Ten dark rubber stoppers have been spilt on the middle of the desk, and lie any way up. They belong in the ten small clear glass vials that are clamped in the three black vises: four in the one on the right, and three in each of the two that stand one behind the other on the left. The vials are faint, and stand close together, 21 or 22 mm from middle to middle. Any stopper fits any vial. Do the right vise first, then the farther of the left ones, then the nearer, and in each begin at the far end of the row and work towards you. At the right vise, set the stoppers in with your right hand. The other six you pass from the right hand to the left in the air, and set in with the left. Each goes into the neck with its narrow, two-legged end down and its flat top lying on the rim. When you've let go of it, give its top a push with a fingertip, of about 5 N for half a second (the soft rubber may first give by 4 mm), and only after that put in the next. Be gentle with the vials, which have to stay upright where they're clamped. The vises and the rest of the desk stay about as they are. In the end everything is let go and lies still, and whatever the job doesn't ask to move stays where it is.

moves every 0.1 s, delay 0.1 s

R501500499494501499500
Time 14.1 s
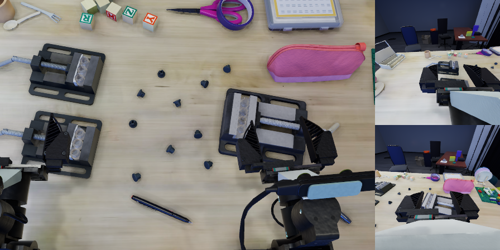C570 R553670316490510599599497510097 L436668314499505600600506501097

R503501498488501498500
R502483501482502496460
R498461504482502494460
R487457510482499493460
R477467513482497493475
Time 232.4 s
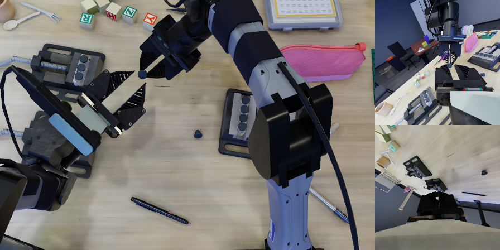C570 R489680341444582487569537437010 L488671336565500576570538440031

L504514505496501502500
L505514506496501502500
L505511505497501501500
L504514505496500502500
L503515503496500502500
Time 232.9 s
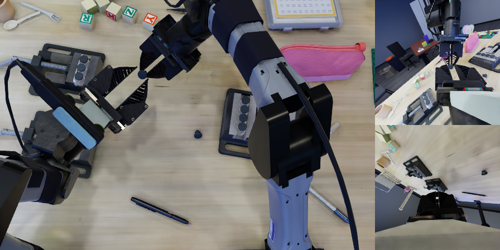C570 R489680341444582487569537437010 L488673338566502575570537439031

L503511502497500501500
L502510501497500501500
L502509500
L502507500
L502507500
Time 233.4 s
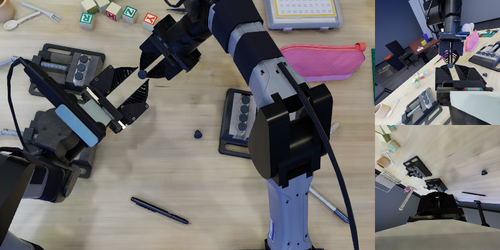C570 R489680342444582487569537437010 L489674339566502575569537438031

L501506501
L500505501
L500503500
L500503500
L501502499
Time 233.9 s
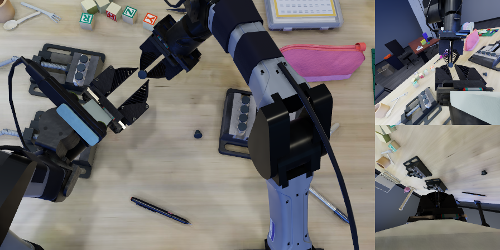C570 R489680342444582487569537437010 L489675339566504575569536438031

L501502499
L501502499
L500502499
L500502500
L500502500
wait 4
L500500500500500500478
L500500500500500500478
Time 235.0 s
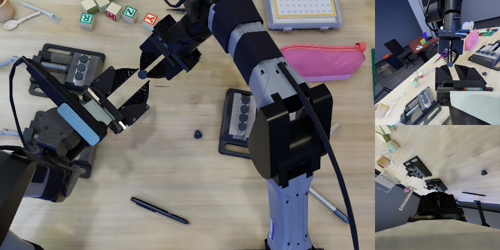C570 R489680342444582487569537437010 L489676339566504575569536437022

L500500500500500500488
L500500499500501500495
L500500499500501500495
L500500499500500500495
L500500500500500500505
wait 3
R500500500500499500523
R500500500500499500523
R500500500500500500518
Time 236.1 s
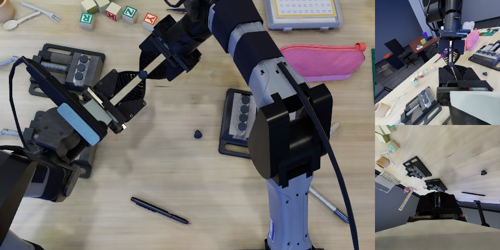C570 R489680342445582488569537437031 L489676339565504576570536438015

hold
R501501498
R501502498
R501501498
R516504499500496496500 L495508490492501503500
R531507500501493492500 L490515481485501505500
R529506500502493493500 L491512481486501504500
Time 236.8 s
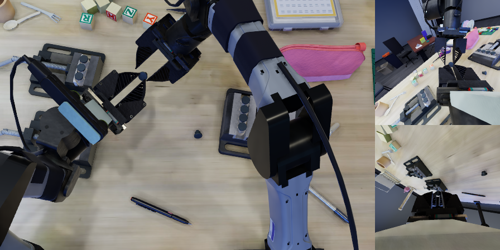C570 R490680342446583487571537440032 L489677338566509575568534435015

R534508496503489490500 L483505479486499504500
R538510491505485487500 L475506480484498504500
R539514484506481484500 L465501480482495504500
R540516480505478483500 L463500480481495504500
R541519475504477483500 L464512480478495505500
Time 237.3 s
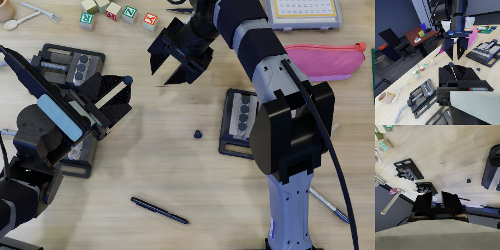C570 R499684341457589485583532454032 L480670333562517576570530436015

R540515473504476483500 L465518480476495505500
R537513473504475484500 L468521477477495505500
R535509475505474485500 L471521474478495505500
R531508478505474487500 L475522471480495505500
R526511479504473487500 L476521471481495505500
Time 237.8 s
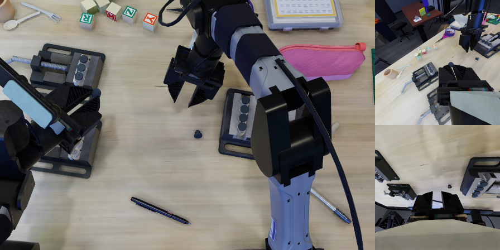C570 R512697331482595475597514481032 L465675326552541575577517438015

R521515482503476489500 L478521471482494505500
R518518485503478491500 L479520472483494505500
R516517488502484493500 L481520475485494505500
R514514491501488495500 L481520479486493506500
R510505497502492497500 L484520485489493505500
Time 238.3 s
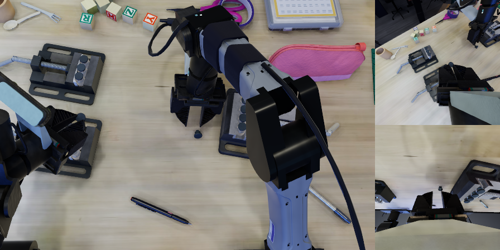C570 R517707324497596471600505504032 L458684316544559568581506442015

R507500499502495498500 L487517490492494505500
R506497499502496498500 L489514493495495504500
R507497497501497497500 L491510496497496503500
R507497496501497497500 L493512495497497502500
R507496496501498497500 L494514494497497502500
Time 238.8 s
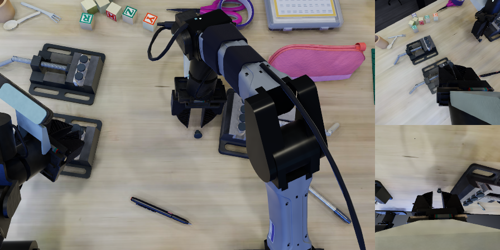C570 R517708325498596472600504507032 L456687314540564565583505444015

R505496497 L495516493496498502500
R503494499 L495518493496498502500
R502493500 L496518493496498501500
R501493500 L496520493495498501500
R500495500 L496516494496498501500
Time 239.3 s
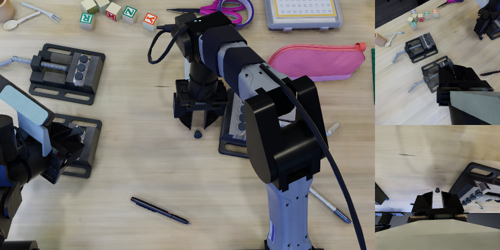C570 R518708324500596473600502509032 L456690313539566564583504445015

R500498499 L496511496498498501500
R500500498 L496508497
R500500498 L496508497
R500500498 L496508498
L496508498
L497505499
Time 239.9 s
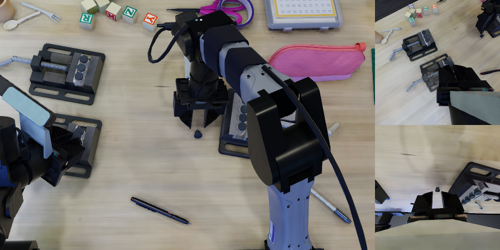C570 R518707324500596474600502509032 L455693311539568562583502445015

L498500501
L498497503
L499496503
L500497502
L500498501
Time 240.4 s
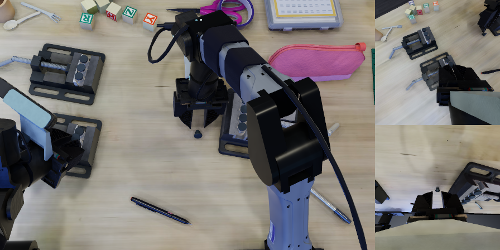C570 R518707324500596474600502509032 L455694311538568562584503446015

hold
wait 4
L499503499498500500500
L498506499497499500500
L499506499497499500500
L500508498496500500500
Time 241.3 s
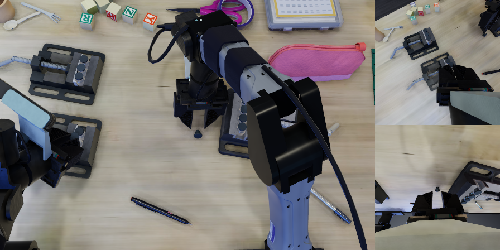C570 R519707324500596473600502509032 L454694311537568563584503446015

L500507498497500500500
L500506499
L500504499
L500503500
L500504499
L500504499
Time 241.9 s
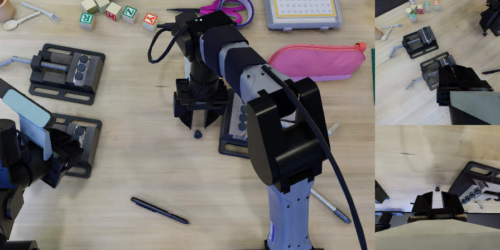C570 R519707324500596473600502509032 L454695311537569562584503446015

L500503499
hold
hold
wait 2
L500503499498500500500
L500505499
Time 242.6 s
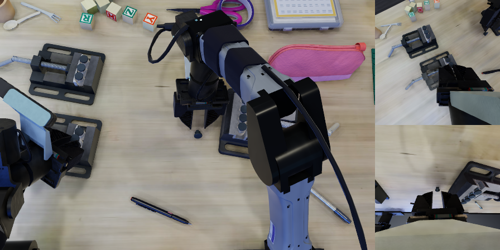C570 R519707324500596473600502509032 L454695311537570561584502446015

L500506499497500500500
L500506499497500500500
L500505499497500500500
L500504499
L500502499
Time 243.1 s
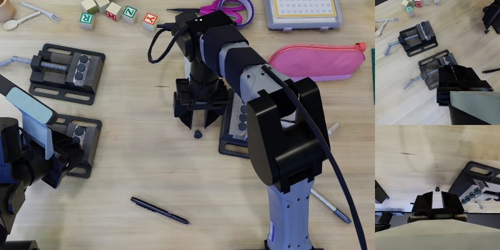C570 R519707324500596473600502509032 L454698311537572558584500446015

hold
hold
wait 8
R501505498498500499500 L500501499499500500517
R501510496496500499500 L500501499499500500517
R501510496497500499500 L500501499499500500511
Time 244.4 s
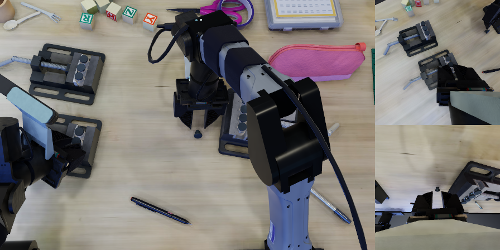C570 R519707324500596473600502509032 L454698310537573558584499446031

R502512495496500498500 L500496500501500500500
R502514494495499498500 L500492501503500500500
R502516494495499498500 L500490502504500500500
R502518493494499497500 L501487503505500500500
R502517494494499498500 L501488502505500500500
R502517494494500498500 L500492501503500500500
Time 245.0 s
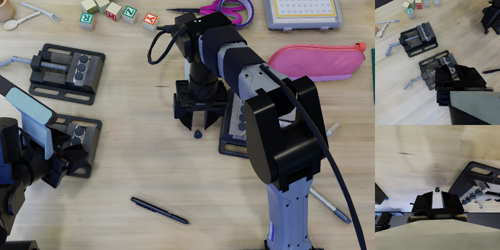C570 R519708323501596471600502509032 L454697311537571560584501446031

R502517495494500498500 L500496500
R502515496495500498500 L500498500
R501513497496500498500 L500498500
R501510498497500499500 L500498500
R501509498 L500498500
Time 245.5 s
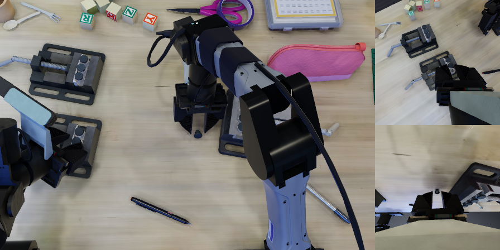C570 R519711323502595469600501509032 L454696311537570561584501446031

R501509498497500499500 L500498500
R501509498497500499500 L500498500
R501508498 L500498500
R500505500
hold
hold
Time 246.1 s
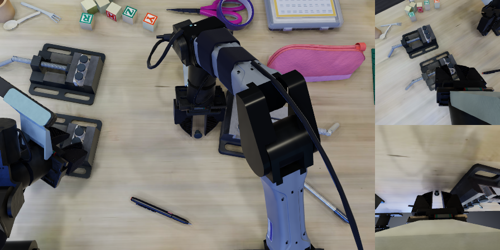C570 R519713322503594466600500509032 L454695311537570561584502446031

hold
hold
R499500501500500500468 L507500496500503500500
R500500501501500500468 L513499493501506500500
R500500501501500500488 L518500490501508500500
R500500501501499500491 L520503488500509500500
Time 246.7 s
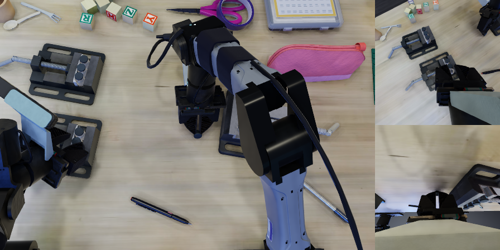C570 R519713322503594466600500509010 L456694310539568561583503444031

R500500501501499500491 L514504491499507500500
R500500501501500500491 L507508495496503500500
L502511498494501501500
L502511498494501501500
L501510499494501501500
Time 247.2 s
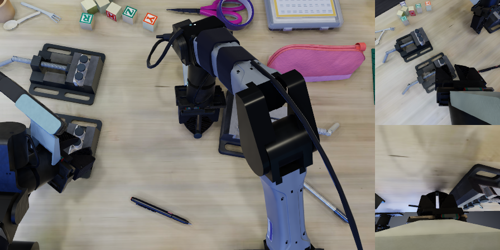C570 R519713322503594466600500509010 L459696309542570558580502440031

L501507500495501500500
L501506499495500501500
L501506497494500501500
L500507496494500501500
L499507496494500501500
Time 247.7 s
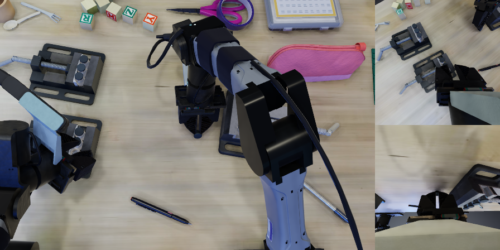C570 R519713322503594466600500509010 L459698308542572555580500440031

L500507496494500501500
L500507495494501501500
L500507495494501501500
L500507495494500501500
L501507495494501501500
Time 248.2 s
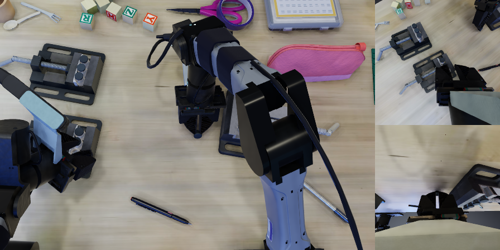C570 R519713322503594466600500509010 L459699308542572555580499440031

L501506495495501501500
L500506495495500501500
L499506494495500501500
L499506494495500501500
L499506494496500501500
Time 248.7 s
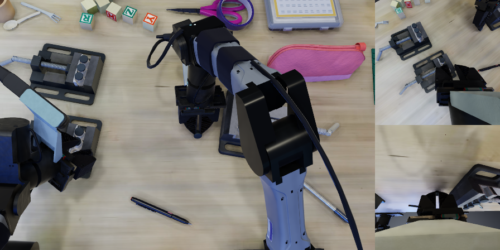C570 R519713322503594466600500509010 L459699308542573554580498440031

L499506494496500501500
L500506495497500501500
L500505495
L500506494496500501500
L499509491495500501500
L498511489494500501500
L498511489494500501500
L498511489494500501500
L499511489494500501500
L499511489494500501500
L499511489494500501500
L498511489494500501500
L498511489494500501500
L498511489494500501500
L499511489494500501500
L499511489494500501500
L498511489494500501500
R495486499499503503491 L501499498501500500500
R489473498497507506491 L503487506509501498500
R484461502497513510491 L504477508515501498500
R480451506497519515491 L504469509520502498500
R479446507497522518491 L503461509524501498500
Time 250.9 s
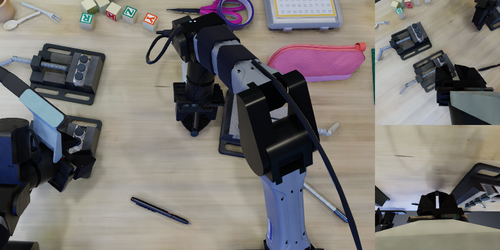C570 R515709323495594466600506503010 L459696308541571557580501440031

R480443507495524519491 L503458509525501498500
R479442510495524520491 L508460513523502498500
R475442511494524521491 L513462518520503498500
R473443510493523522491 L517465520520504497500
R471443510492522523491 L517462522524504496500
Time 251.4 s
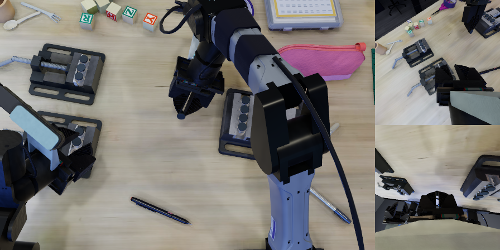C570 R507696329467589467594526477010 L462687309545559567578512438031

R470444512492522524491 L517457523527505495500
R468445514491521524491 L517456521528505495500
R467448514491520524491 L517453520528506494500
R465450516491519525491 L518450518530506494500
R465459511491516523491 L518448516531506494500
